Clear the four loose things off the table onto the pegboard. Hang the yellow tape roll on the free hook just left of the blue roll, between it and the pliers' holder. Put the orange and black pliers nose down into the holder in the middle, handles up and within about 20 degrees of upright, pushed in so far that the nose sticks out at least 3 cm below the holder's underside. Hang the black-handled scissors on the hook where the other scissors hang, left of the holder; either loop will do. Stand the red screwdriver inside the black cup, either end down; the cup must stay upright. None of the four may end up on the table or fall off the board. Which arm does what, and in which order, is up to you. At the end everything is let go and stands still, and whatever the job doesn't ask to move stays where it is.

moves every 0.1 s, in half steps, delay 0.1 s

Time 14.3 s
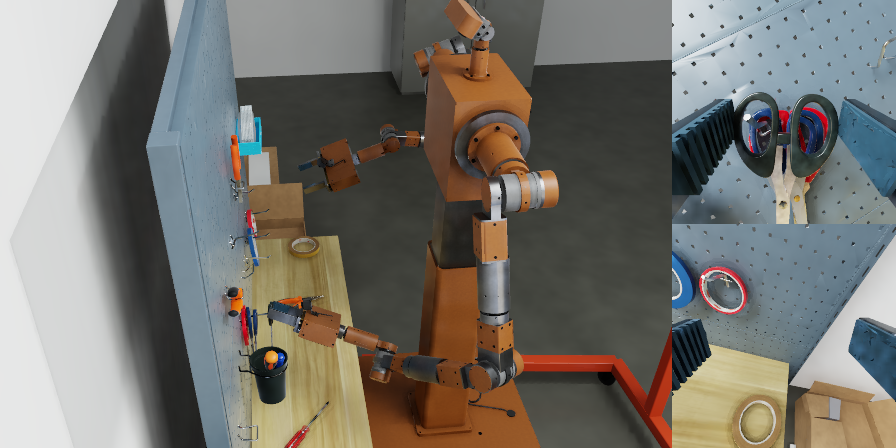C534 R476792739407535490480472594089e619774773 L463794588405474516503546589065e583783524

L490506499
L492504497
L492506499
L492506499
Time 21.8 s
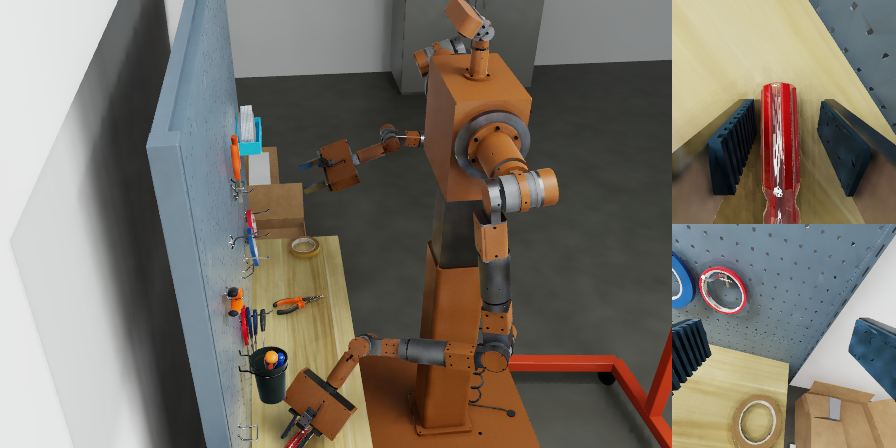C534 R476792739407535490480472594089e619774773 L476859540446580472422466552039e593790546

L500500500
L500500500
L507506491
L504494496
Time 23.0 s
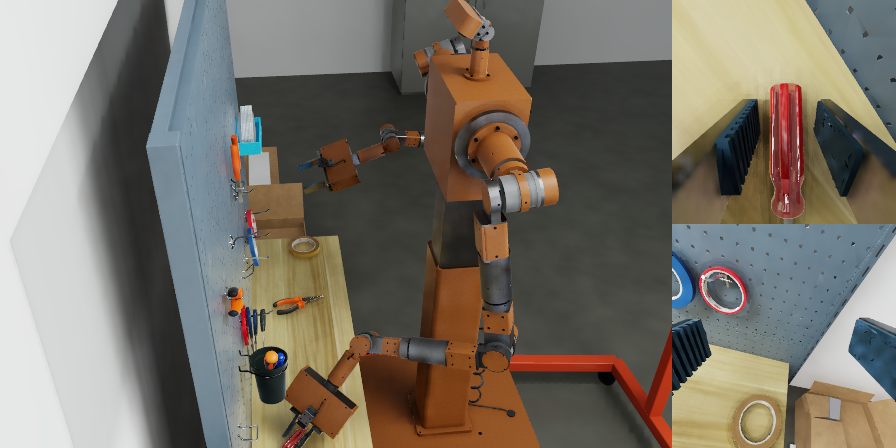C534 R476792739407535490480472594089e619774773 L477858541446580472422465552033e593790546

L496504496500498500495
L498504498
L496502498
L498502498500498500472
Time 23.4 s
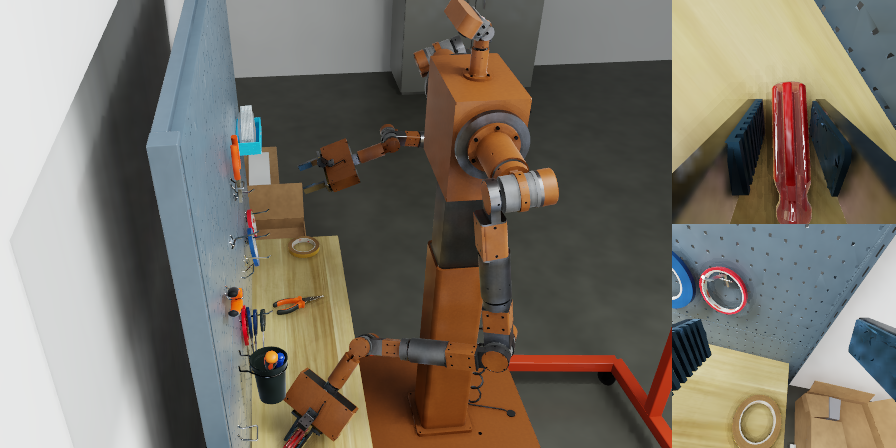C534 R476792739407535490480472594089e619774773 L477860540447580472421466552029e593790546

L500502498500498500472
L500500500500500500478
L500500500500500500478
L500502500500500500478
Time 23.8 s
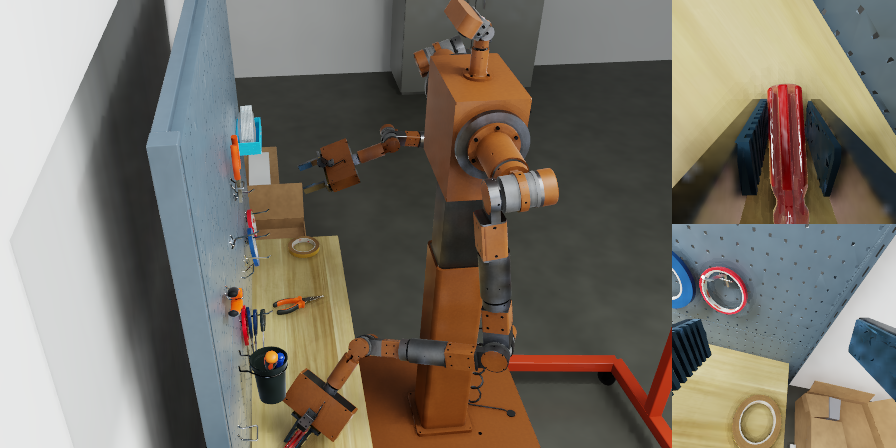C534 R476792739407535490480472594089e619774773 L477860539447580471421465551023e593790546

hold
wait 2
L500490500
L500480500
L507482507
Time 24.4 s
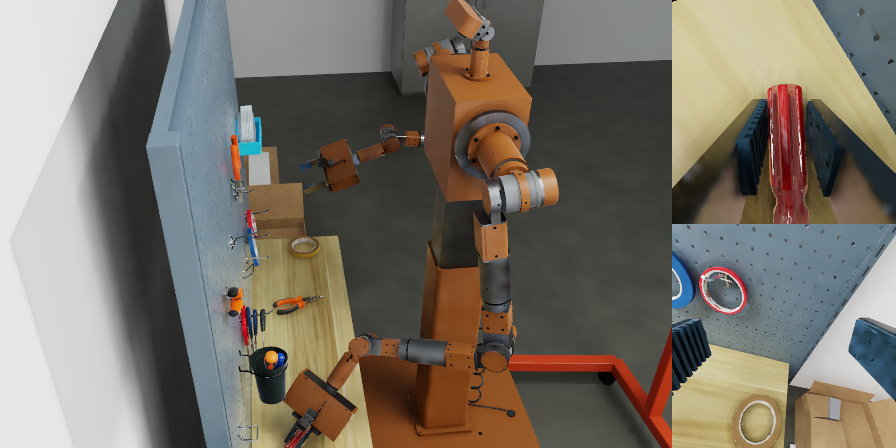C534 R476792739407535490480472594089e619774773 L477858539447580471421466551023e593790546

L515488514
L520494516
L520496516
L520498516
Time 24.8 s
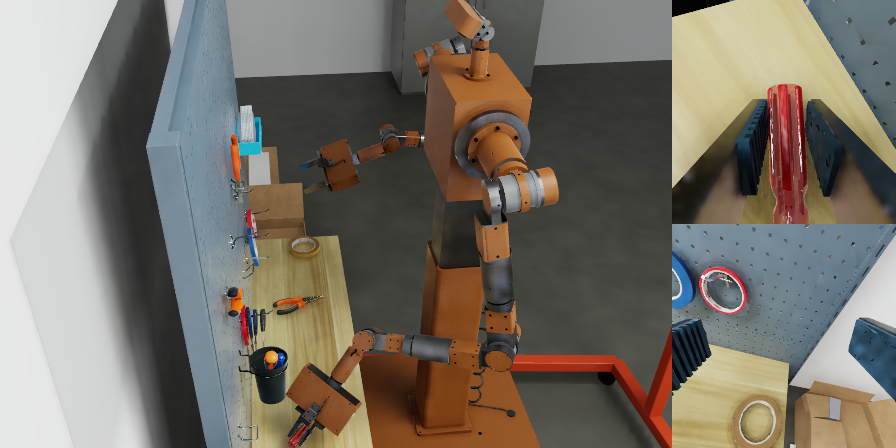C534 R476792739407535490480472594089e619774773 L480856541447580471421466550023e596790547

L520498516
L520496516
L520496516
L520496516
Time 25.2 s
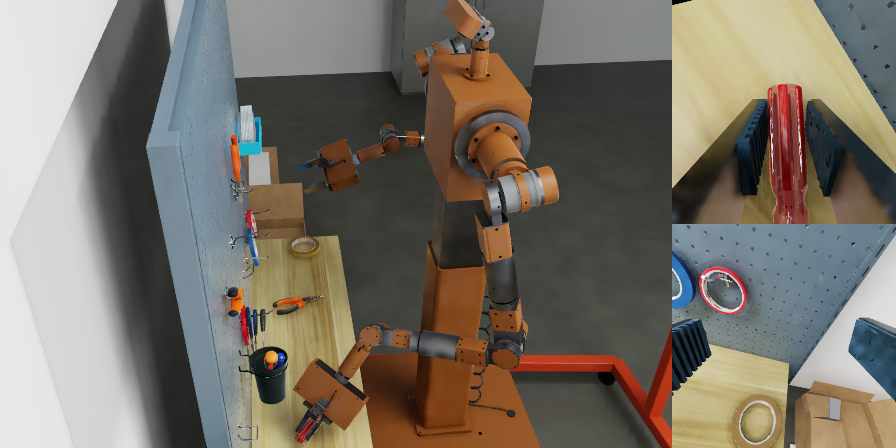C534 R476792739407535490480472594089e619774773 L485855545447580471421466551023e600790549

L522496517
L522496517
L520498516
L518496516
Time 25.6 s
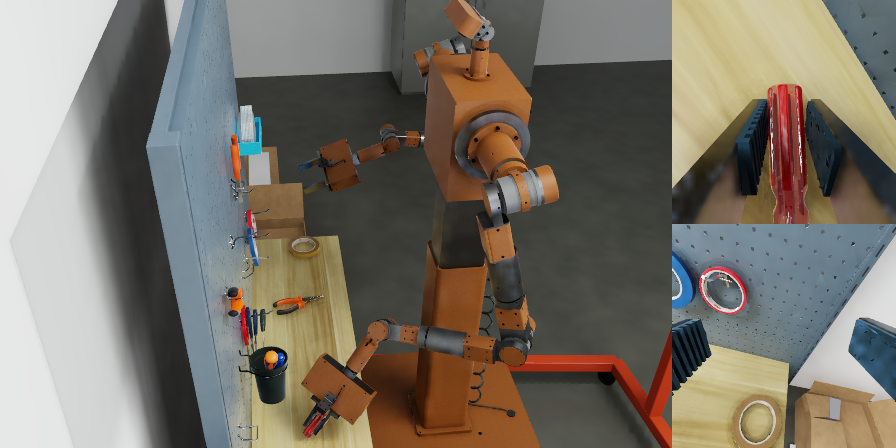C534 R476792739407535490480472594089e619774773 L489854548447580471421466551023e604790551

L520492516
L518488516498502504490
L514486516495502508490
L513484513495500508490
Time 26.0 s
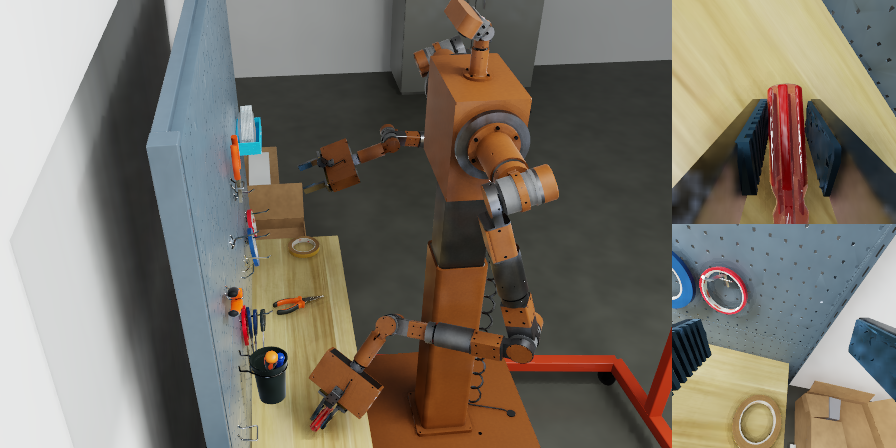C534 R476792739407535490480472594089e619774773 L493851551445577469422465552023e609790553

L511480513493500507490
L507478511493500509490
L505478511493502511490
L503476510491502511490
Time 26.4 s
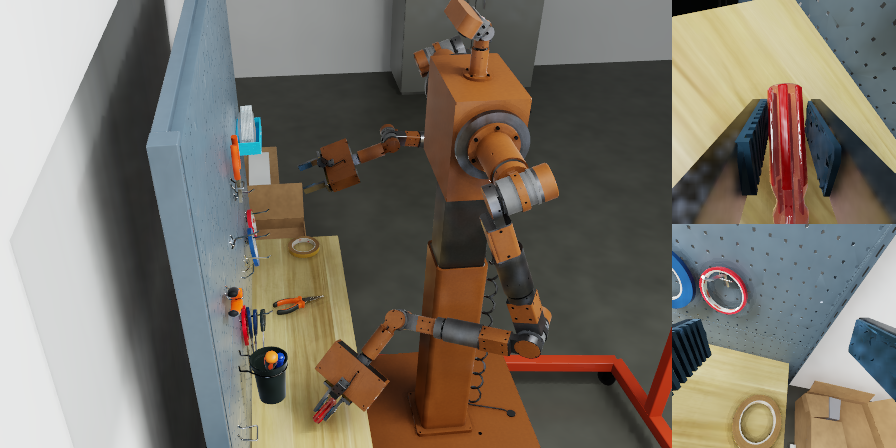C534 R476792739407535490480472594089e619774773 L494847553440572465425463554023e614789556

L505476511491500509490
L505476511493502511490
L503478510493502511490
L505478509491500509490
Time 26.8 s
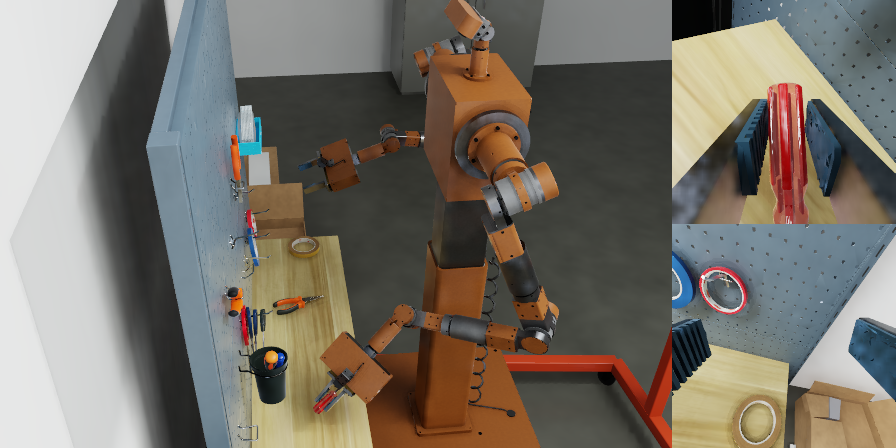C534 R476792739407535490480472594089e619774773 L495841555433564461429460558023e618788559

L505476509491500511490
L505478509493502511490
L503478508493502509490
L503476510491502509490
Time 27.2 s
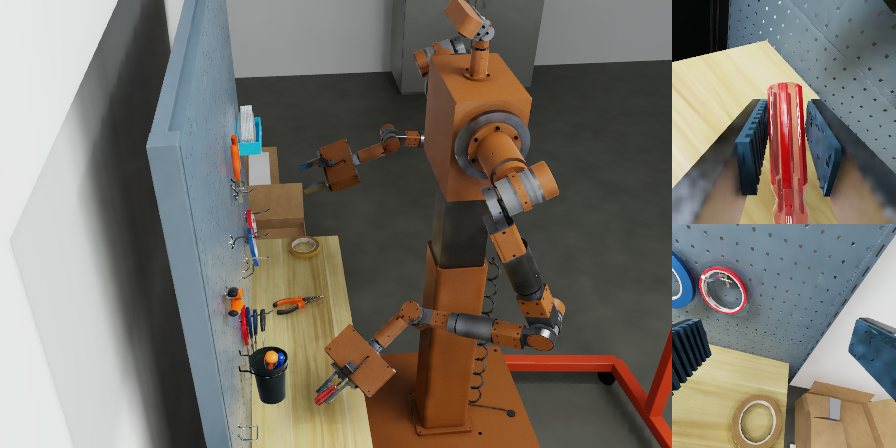C534 R476792739407535490480472594089e619774773 L495835557428554458433458561023e622787560

L503476510491502511490
L505478509493500511490
L505478509493500511490
L503476510491502511490
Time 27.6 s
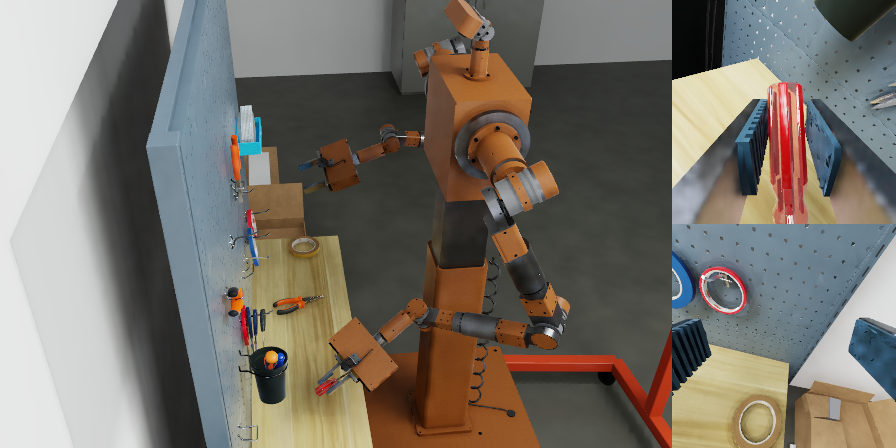C534 R476792739407535490480472594089e619774773 L496830559423545455437457565023e624787561

L503476508491502509490
L503478508491502509490
L503476510491502511490
L503476510493502511490
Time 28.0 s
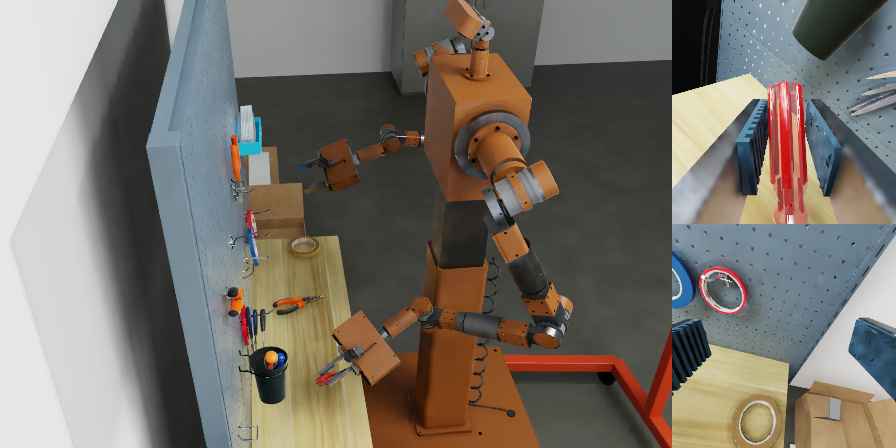C534 R476792739407535490480472594089e619774773 L496824561419535453441457568023e625786560

L503476508493502511490
L503478508491500509490
L503478508491500509490
L501488506495502506490
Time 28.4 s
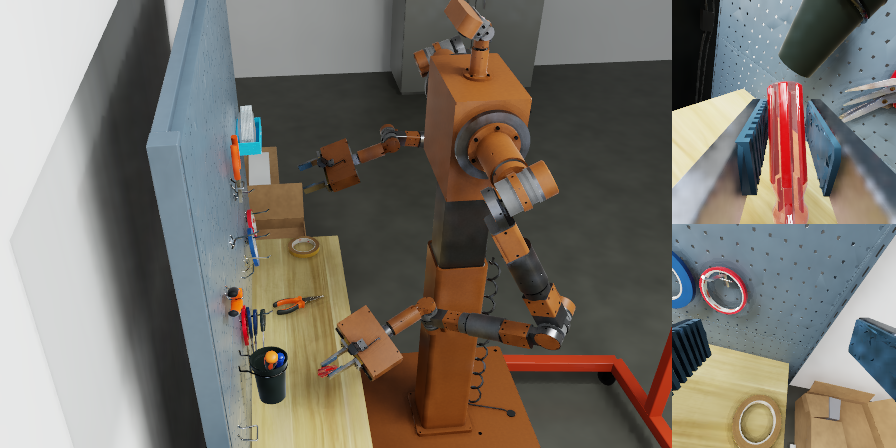C534 R476792739407535490480472594089e619774773 L497819562417526451445457571023e625786560

hold
hold
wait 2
L480470500487504507490e482506484
L430388498453516521490e432514438
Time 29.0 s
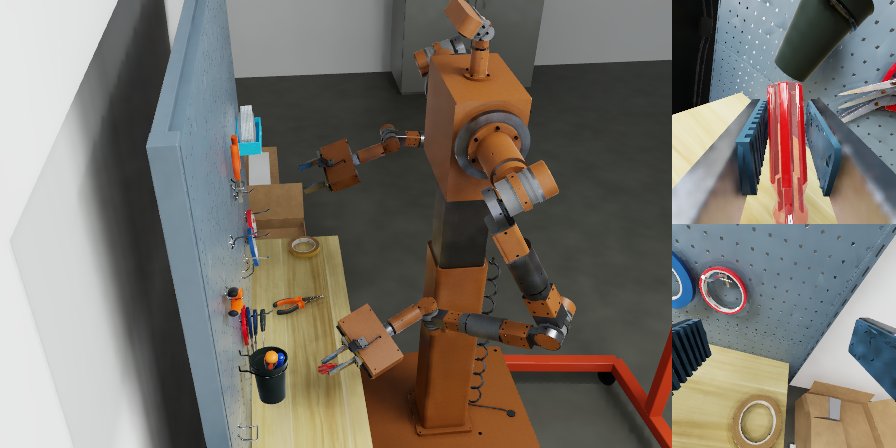C534 R476792739407535490480472594089e619774773 L497818563416523451446458573023e623787557

L393298502417524537490e378516388
L398246511396520549490e343500360
L435244523395510555490e337476359
L473290523414502553490e362460382
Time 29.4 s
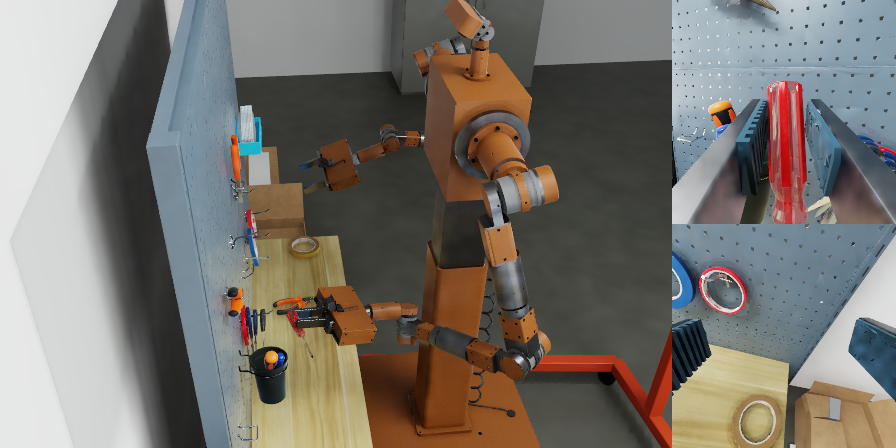C534 R476792739407535490480472594089e619774773 L479774565411469466464502593023e600787536

L494374515446498536490e414464424
L499454506480500514490e467484470
L498492502
hold
